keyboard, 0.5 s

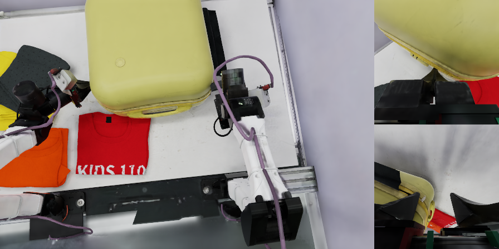R 107 775 227, 10 92 37, 27 34 -90, 88. L -318 769 294, 71 25 66, 67 2 -74, 0. Camera 885, 0 98 20, 100 0 0

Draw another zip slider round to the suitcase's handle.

R> a37 r3 s12 i1 e2 l1 L> a9 w5 i1 q3 j1
